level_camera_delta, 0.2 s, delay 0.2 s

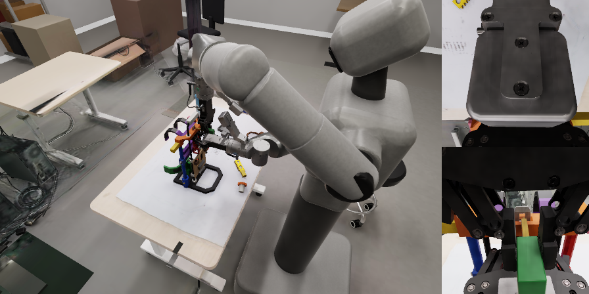R -94 599 692, -92 1 39, 39 0 92, 22. L -46 547 672, 2 100 1, -40 2 -92, 14. Camera 844, 0 69 72, 100 0 0

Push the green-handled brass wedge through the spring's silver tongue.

R500500500500500500478 L494500502500500500486
